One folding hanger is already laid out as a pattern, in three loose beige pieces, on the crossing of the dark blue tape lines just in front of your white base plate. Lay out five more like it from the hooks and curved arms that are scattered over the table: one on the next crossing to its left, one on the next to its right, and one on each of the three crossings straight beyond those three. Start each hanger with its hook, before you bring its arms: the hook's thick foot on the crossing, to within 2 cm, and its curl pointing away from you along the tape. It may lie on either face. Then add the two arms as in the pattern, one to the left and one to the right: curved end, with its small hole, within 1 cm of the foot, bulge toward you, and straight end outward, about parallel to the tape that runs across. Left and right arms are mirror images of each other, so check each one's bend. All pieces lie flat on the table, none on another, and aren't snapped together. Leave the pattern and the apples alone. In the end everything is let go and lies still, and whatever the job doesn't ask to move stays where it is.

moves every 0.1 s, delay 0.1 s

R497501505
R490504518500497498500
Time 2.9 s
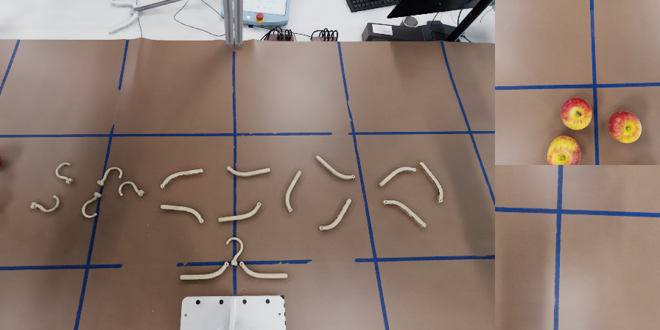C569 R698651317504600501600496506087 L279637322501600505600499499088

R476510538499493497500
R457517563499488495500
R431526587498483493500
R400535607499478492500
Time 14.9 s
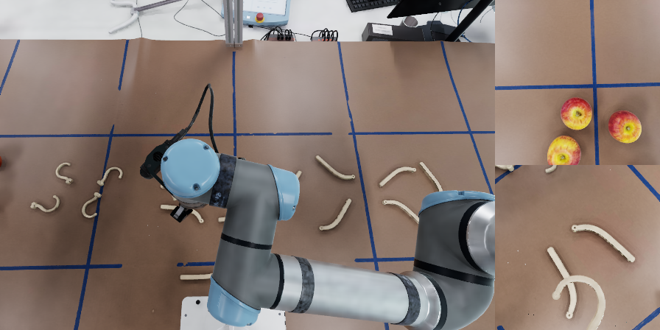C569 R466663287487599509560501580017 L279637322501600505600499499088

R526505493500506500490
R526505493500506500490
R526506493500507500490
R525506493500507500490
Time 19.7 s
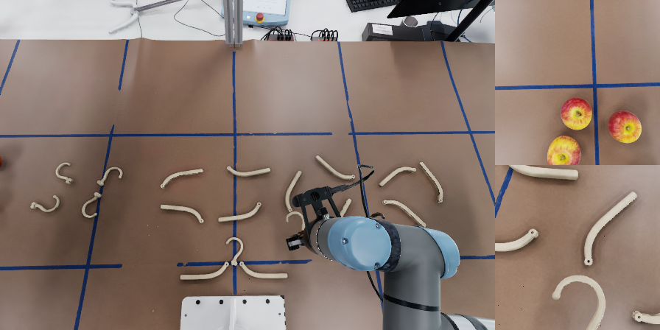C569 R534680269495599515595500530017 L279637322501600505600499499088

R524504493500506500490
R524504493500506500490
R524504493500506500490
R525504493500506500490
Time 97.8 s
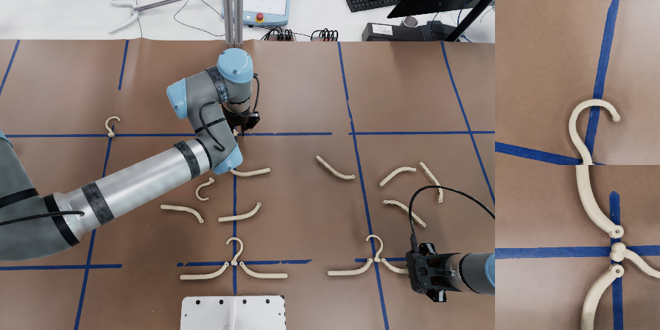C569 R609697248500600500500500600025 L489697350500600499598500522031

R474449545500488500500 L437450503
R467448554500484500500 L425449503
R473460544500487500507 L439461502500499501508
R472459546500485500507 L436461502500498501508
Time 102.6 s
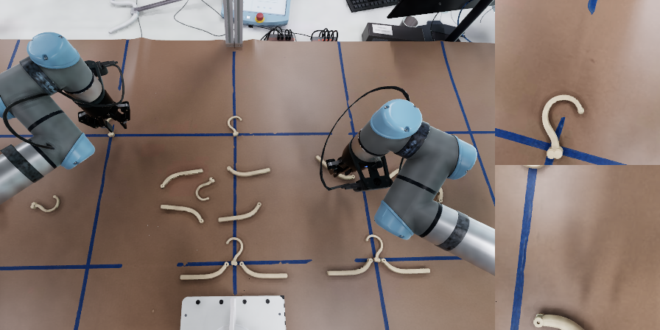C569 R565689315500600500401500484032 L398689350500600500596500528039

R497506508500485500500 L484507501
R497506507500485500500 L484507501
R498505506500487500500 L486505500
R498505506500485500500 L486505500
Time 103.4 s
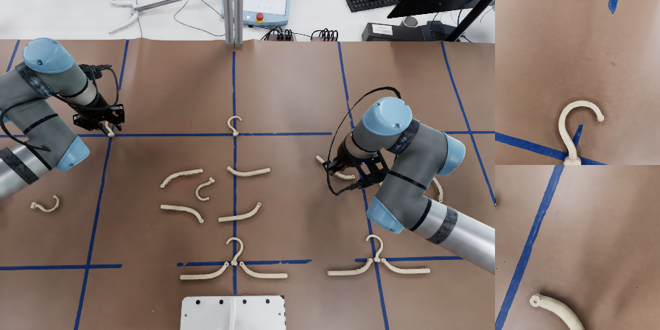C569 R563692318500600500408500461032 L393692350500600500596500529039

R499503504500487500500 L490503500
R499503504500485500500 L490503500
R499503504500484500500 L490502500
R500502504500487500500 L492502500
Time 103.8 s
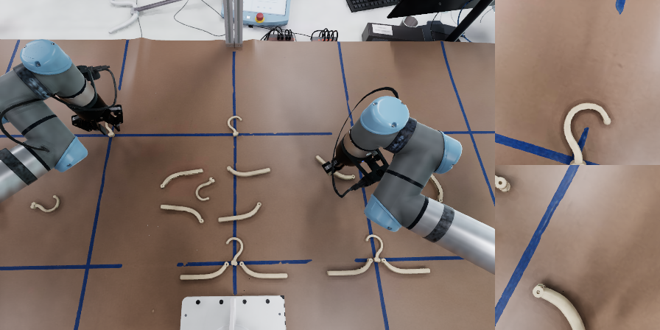C569 R562693319500600500414500450032 L391693350500600500595500530039

R500502504500485500500 L492502500
R500502504500485500500 L492502501
R501502503500487500500 L493501501
R500502503500485500500 L492501501
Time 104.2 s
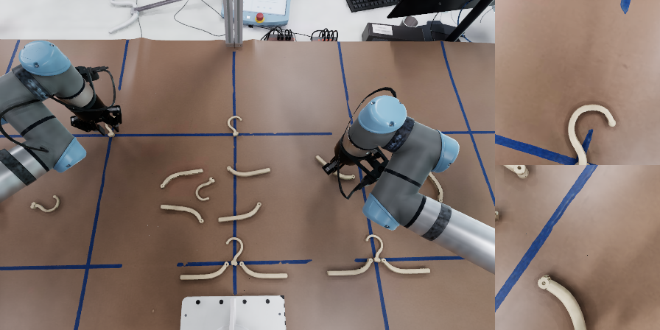C569 R562694320500600500420500439032 L390694350500600500595500530039

R500502503500485500500 L493501500500498500500
R500501502500487500500 L493501500
R500501502500490500500 L493501500
R501501502500494500500 L493501500
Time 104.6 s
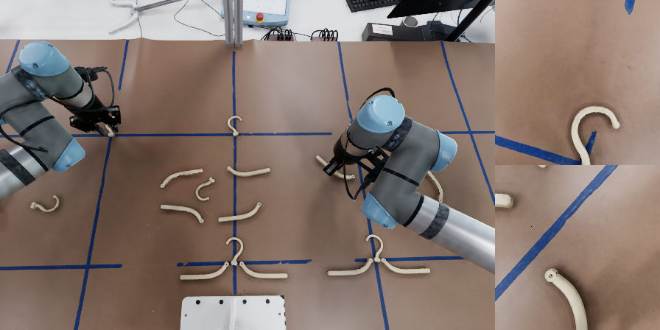C569 R561694321500600500428500430032 L389695350500600500595500531039

R501501503500497500500 L493501500
R500501503 L493501500
R500501503 L493501500
R500502503 L493501500
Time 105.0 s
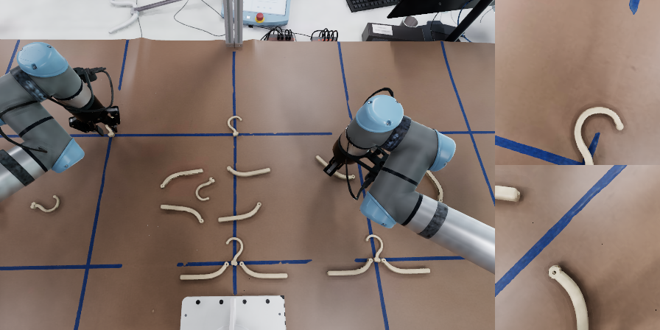C569 R561695321500600500431500427032 L388695350500600500595500531039

R500502503 L493501500
R500502503 L493501501
R500502503 L493501501
R500501503 L493501501
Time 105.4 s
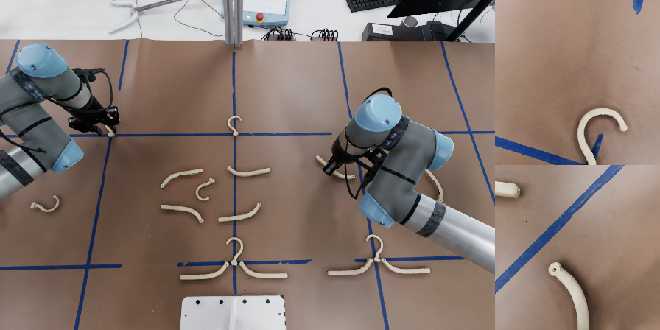C569 R561695322500600500431500427032 L388696350500600500595500531039

R501501502 L494500500
L495500500
L495499500
L496499500
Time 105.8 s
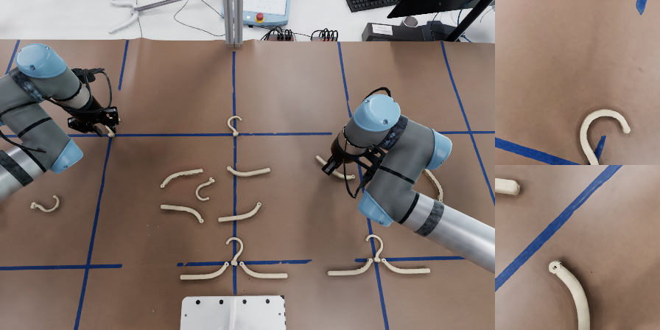C569 R560696322500600500431500427032 L387696350500600500595500531039

L496499500
L496499500
L498499500
hold
hold
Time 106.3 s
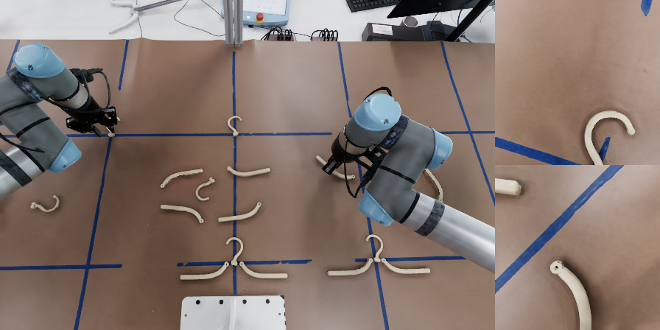C569 R561696322500600500431500428032 L386696350500600500595500532039

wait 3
L506496498500502500500
L511492497500504500500
L511493497500504500500
L510495497500504500500
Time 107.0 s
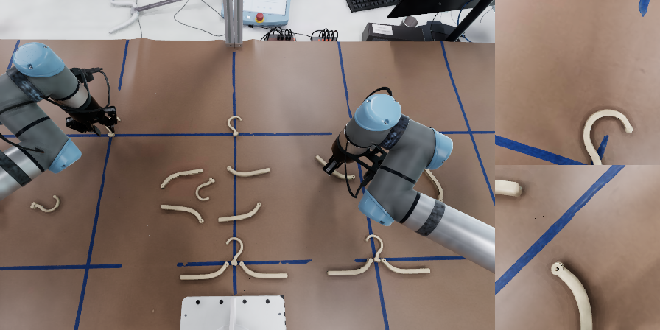C569 R561696322500600500431500428032 L386695350500600500595500531039

L508499497
L507501498
L506503498
L505504499
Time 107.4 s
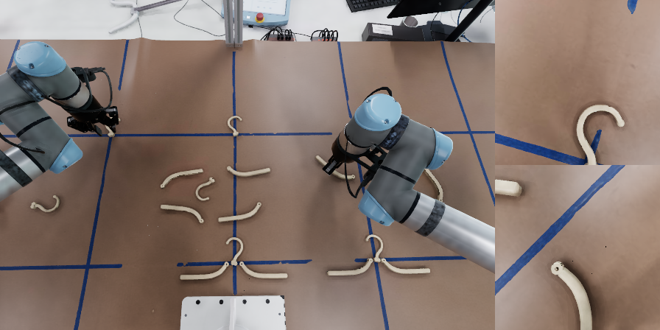C569 R561696322500600500431500428032 L388694349500600500596500529039

L505504499
L504505499
L504505499
L504505499
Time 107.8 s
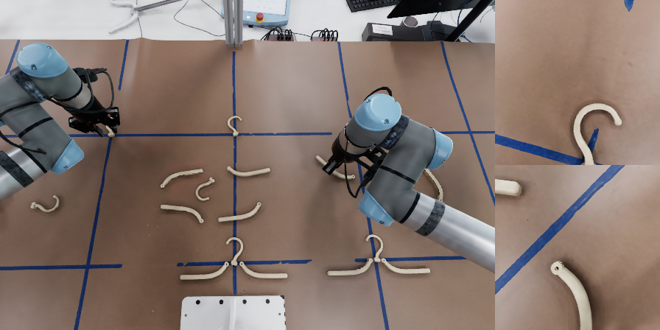C569 R561696322500600500431500428032 L389694349500600500596500529039

L503504499
L503503499
L502502499
L502502499
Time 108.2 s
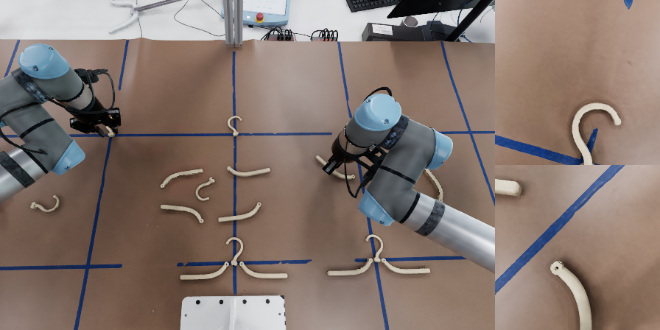C569 R561696322500600500431500428032 L389695349500600500596500529039

L502501500
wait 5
R501504500 L499504499500499500500
R503507501 L500508499
R503510501 L500511499
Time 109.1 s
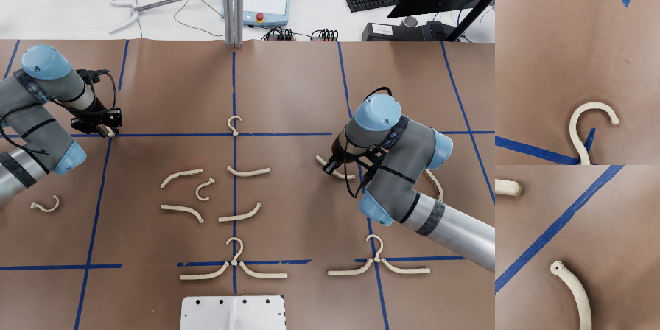C569 R561696322500600500431500428032 L390696349500600500596500528039

R502512501 L500513499
R502510500 L500510500
R501507500 L500507500
R500505500500500500468 L500504500500499500461
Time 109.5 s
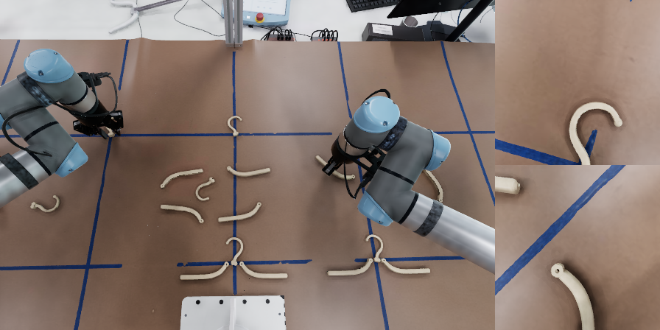C569 R561698322500600500431500428032 L390698349500600500596500529039

R500504500500500500468 L500503500500499500461
R500503500500500500468 L500502500500499500461
hold
R500486500500500500481 L500486500500500500470
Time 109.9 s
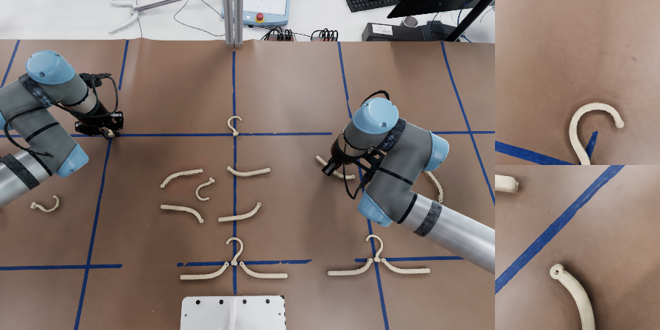C569 R561699322500600500431500428015 L390699349500600500596500530024

R500470500500500500489 L500470500500500500483
R481459505500499500489 L499458500500500500483
R462451510500498500489 L496451501500500500483
R444449514500497500490 L495449501
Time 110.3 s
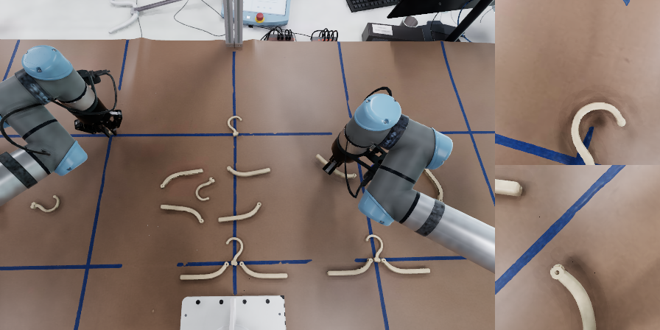C569 R560695322500600500431500427011 L390694349500600500596500530017

R431448517500495500490 L494448501
R445459514500496500490 L495460501
R442459515500495500490 L495460501
R439458515500495500490 L494460501
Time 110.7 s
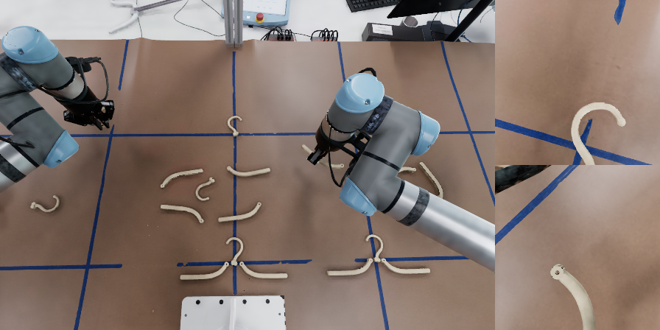C569 R546683326500600500434500425011 L390683349500600500596500530017

R433455517500494500490 L494456501
R427453518500493500490 L494453501
R424451519500493500490 L494450501
R441461515500494500490 L495461501
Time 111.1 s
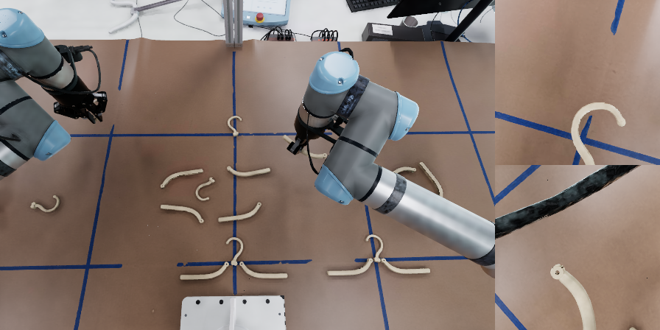C569 R530673329500600500437500422011 L389674349500600500596500530017

R441461515500495500490 L495461501
R454475512500494500490 L496475501
R462486510500494500490 L497487501
R469497508500493500490 L498498501
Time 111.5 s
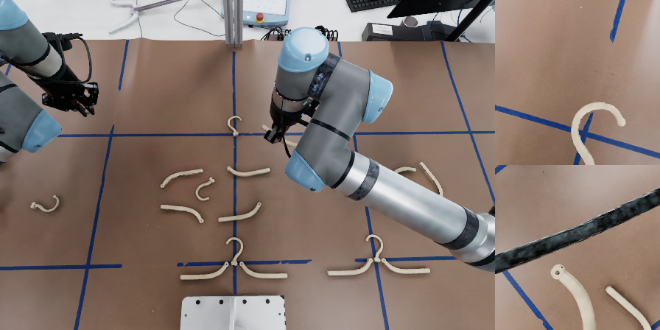C569 R517665332500600500441500419011 L388666349500600500595500530017

R474505506500493500490 L498506501
R477510505500493500490 L498510501
R478512505500493500490 L497513501
R479512505500493500490 L497515500
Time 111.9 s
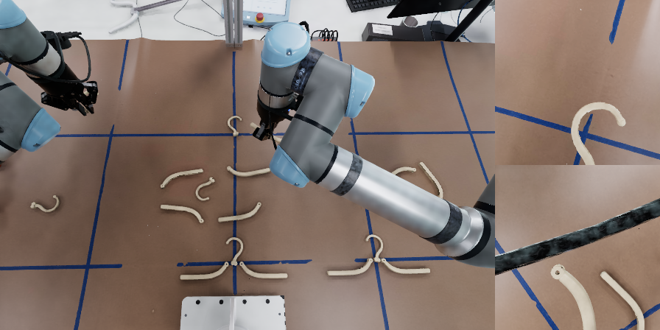C569 R510665333500600500445500416011 L388665350500600500596500530017

R479513505500492500490 L497516500
R479513505500492500490 L497517499
R479513505500492500490 L497517499
R479513505500492500490 L497517499
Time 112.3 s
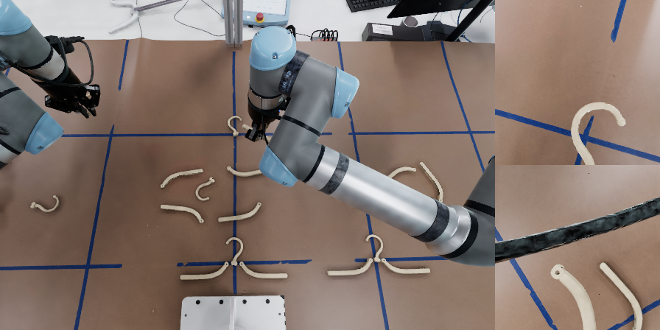C569 R504668335500600500451500413011 L387669350500600500596500530017

R480513505500493500490 L497516499
R480513505500493500490 L497516500
R480513505500493500490 L497516500
R479513505500492500490 L497517500
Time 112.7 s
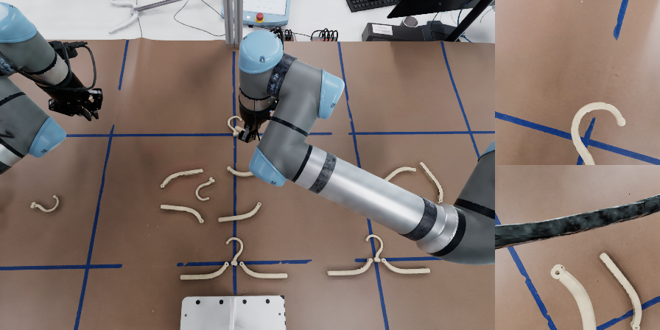C569 R499672336500600500457500410011 L387673350500600500596500530017

R479513505500492500490 L497517500
R479513505500492500490 L497517499
R479512504500492500490 L497517499
R480512504500493500490 L497516499
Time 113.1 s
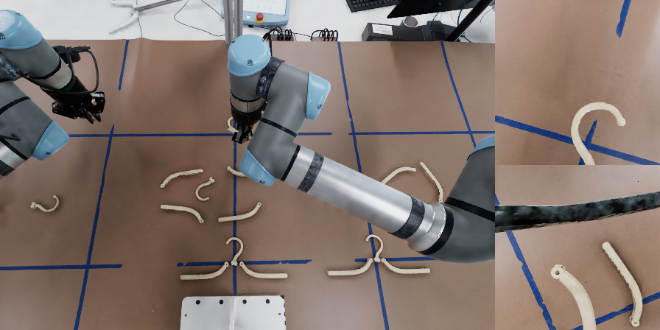C569 R495675337500600500462500408011 L387677350500600500596500530017

R480512504500493500490 L497516499
R480513505500493500490 L497516499
R479513505500492500490 L497515500
R479513505500492500490 L497515500
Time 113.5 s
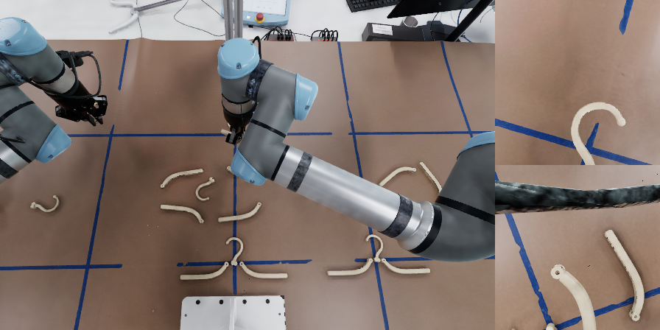C569 R490678338501600500467500405011 L387680350500600500596500530017

R479513505500492500490 L497514500
R479513505500492500490 L498512500
R479513505500493500490 L498511500500501500490
R479513505500493501490 L499510500
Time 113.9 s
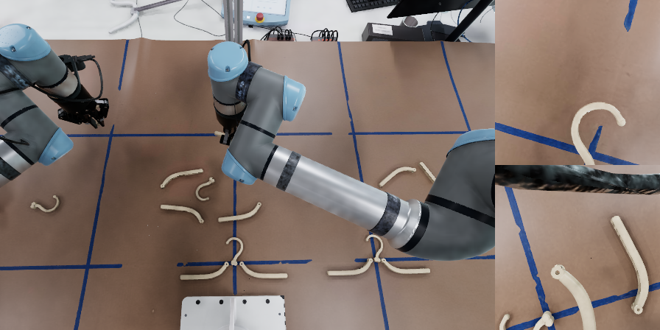C569 R485681339501600500474500404011 L386684350500600500595500530017

R479513505500493501490 L499509500
R479513505500492501490 L499509500
R480512504500492500490 L499508500
R484509503500494500490 L500506500
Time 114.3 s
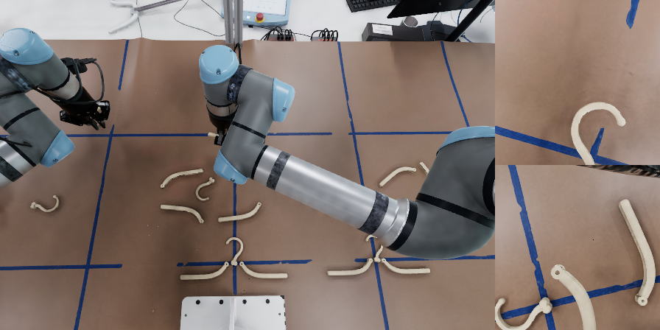C569 R480685340500600500480500402011 L386687350500600500596500529017

R485509503500494500490 L500505500
R485508503500494500490 L500505500
R488507503500495500490 L500504500
R488507503500495500490 L500504500
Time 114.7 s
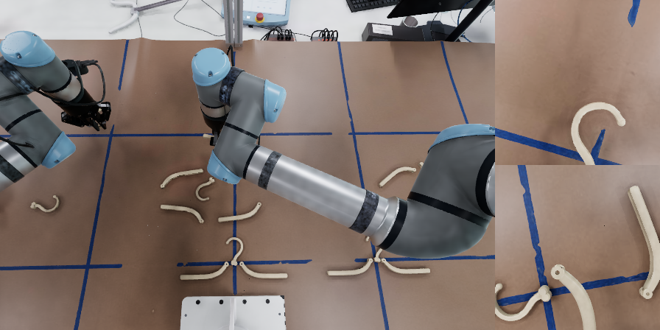C569 R476687341500600500485500401011 L386688350500600500596500529017

R488507503500495500490 L500504500
R490505502500496500490 L500503500
R490505502500495500490 L500503500
R490505502500495500490 L499503500
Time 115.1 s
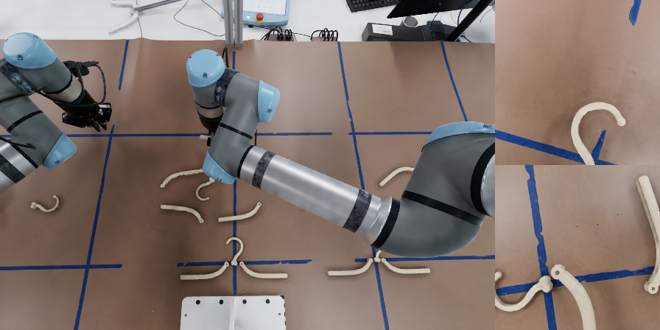C569 R473689341500600500489500401011 L386689350500600500596500529017

R492504502500495500490 L499502500
R492504502500495500490 L499502500
R492504502500494500490 L500502500
R493503501500495500490 L500502500
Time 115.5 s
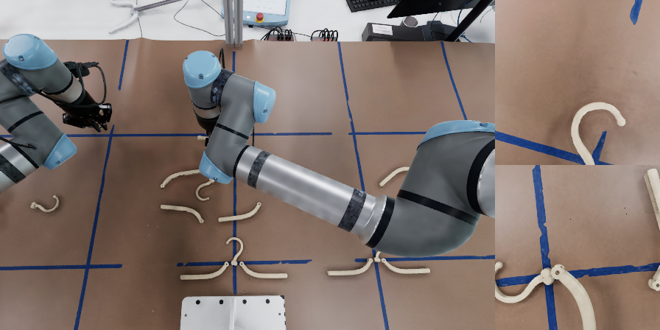C569 R472690342500600500493500400011 L385690350500600500596500529017

R493503501500495500490 L500502500
R494503501500494500490 L500503500
R495502501500495500490 L500502500
R495502501500495500490 L500502500
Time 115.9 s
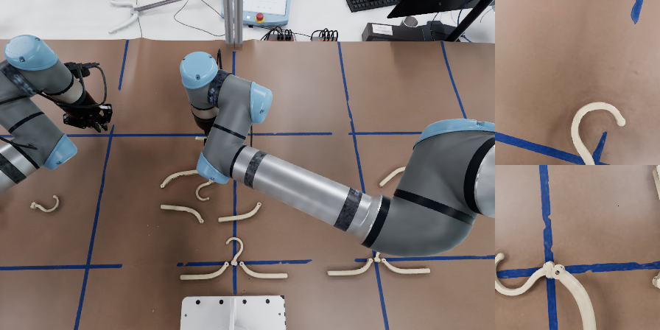C569 R470691342501600500498500400011 L385691350500600500596500529017

R495502501500495500490 L500502500
R496502501500496500490
R496502501500495500490 L500502500
R496501501500495500490 L499503500
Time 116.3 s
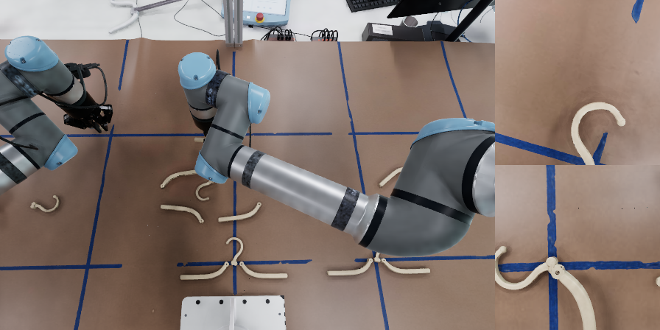C569 R469692342501600500502500400011 L385691350500600500596500529017

R496501501500495501490 L499503500
R496501501500496501490 L499503500
R496501501 L500503500
R496501501 L500502500
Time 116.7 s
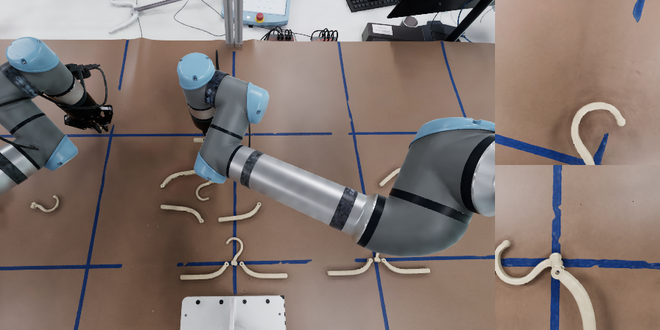C569 R468692342500600500505500400011 L385692350500600500596500529017

R496501501 L500502500
R496501500
R496502500 L500502500
R495502500
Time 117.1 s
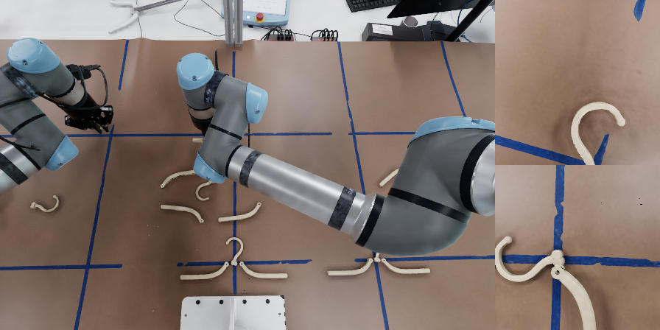C569 R468693343500600500506500400011 L385693350500600500596500529017

R495502501 L500502500
R495501501
R496501501 L500502500
R497500501
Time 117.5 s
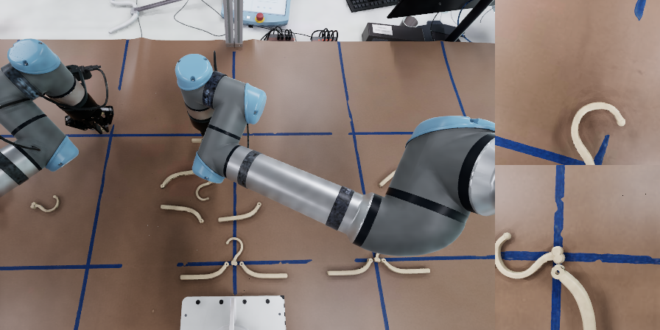C569 R467694343500600500506500400011 L385693350500600500596500529017

R498500500
hold
hold
hold
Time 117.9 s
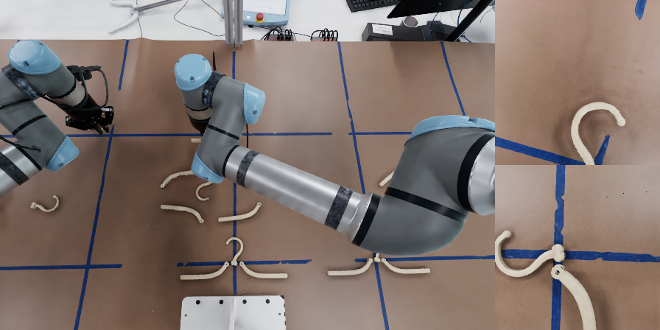C569 R466694343500600500506500400011 L385694350500600500596500529017

R498502501 L503501498500502500490
R498504501 L506502497500503500490
R498506501 L510504495500504500490
R498508501 L512504494500505500490
R499509501 L511507495500505500490
R500510501 L509509497500506500490
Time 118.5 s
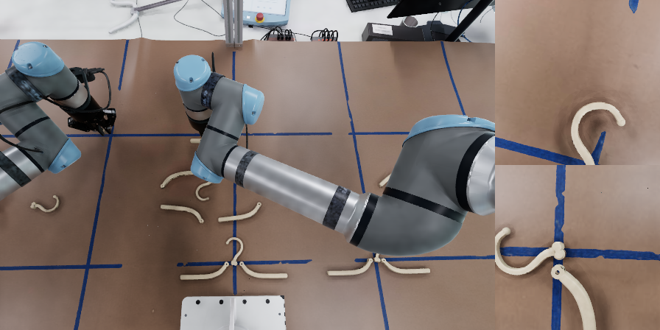C569 R466695343500600500506500400011 L387695349500600500596500526017

R500510500 L506511498500504500490
R500510500 L503512499500503500490
R500507500 L501510499
R500505500 L500506500
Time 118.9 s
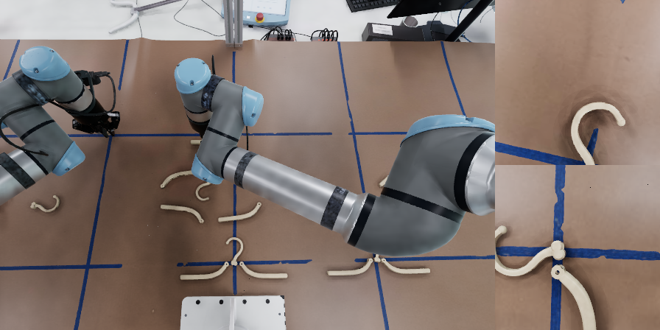C569 R465697343500600500506500400011 L389697348500600500597500523017

R500503500 L500504500
hold
R500502500500500500514 L500501500500500500514
R501502500500500500514 L500502500500500500514
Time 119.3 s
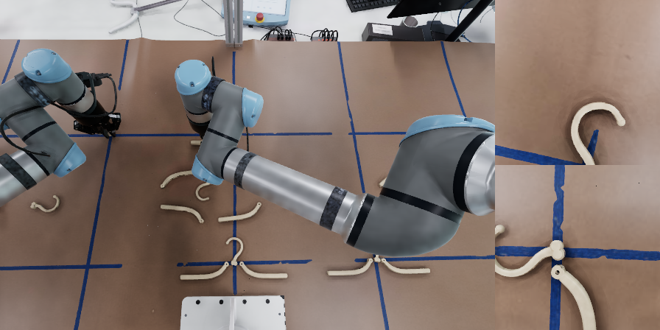C569 R465698343500600500506500400011 L389698348500600500597500522017

R501486500500500500514 L500486500500500500514
R500471500500500500514 L500471500500500500514
R502459493500504500507 L487459485500503500514
R505453486500508499500 L473452471500506500500
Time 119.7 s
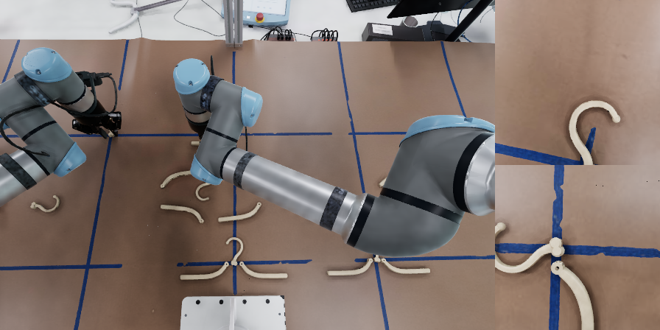C569 R465697343500600500507500400025 L389697348500600500598500522031

R507451480500515499500 L461450457500511500500
R507451474500520499500 L453449447500515500500
R508451472500524500514 L449449442500517500508
R507463478500519500514 L460461455500514500508
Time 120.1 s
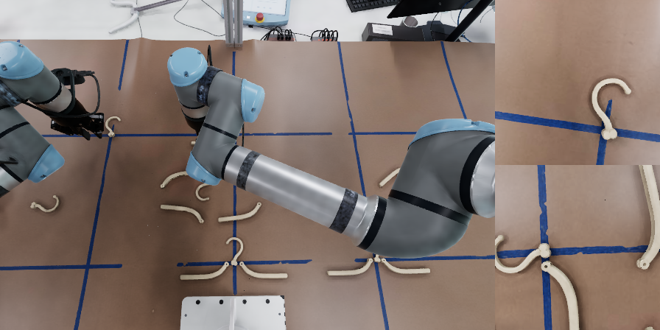C569 R465686339500600500499500400025 L383686341500600500599500516031

R507463476500520500514 L459461453500515500508
R507462475500521500514 L458460452500516500508
R507459473500523500500 L454456447500517500500
R506471476500523500500 L460468454500518500500
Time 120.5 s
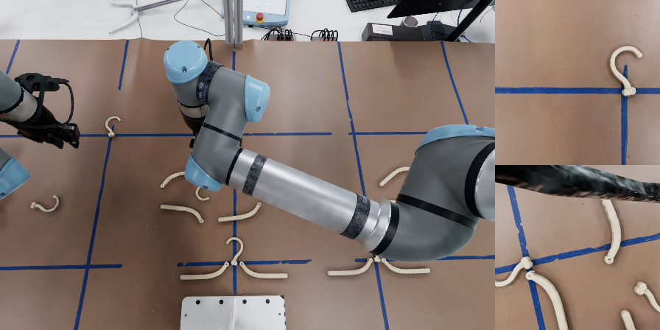C569 R467675333500600500479500402039 L372675328500600500600500501039

R505485480500522500500 L467482463500518500500
R505499484500520500500 L475496472500518500500
R504508487500519499500 L481505478500518500500
R504514489500521499500 L484510482500518500500
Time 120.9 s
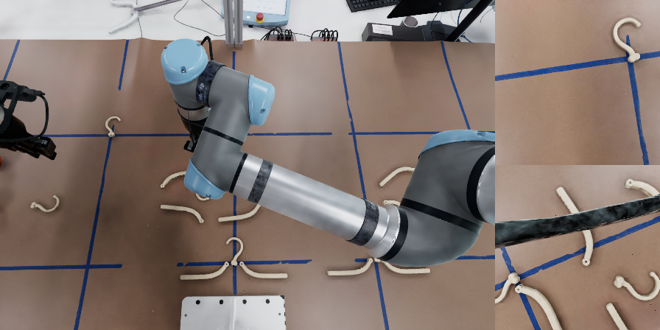C569 R468669328500600500463500407039 L364670318500600500599500488039

R504516490500523499500 L486512483500519500500
R503517490500525500500 L487513484500520500500
R503517490500526500500 L487514484500520500500
R503518490500527500500 L487514484500521500500
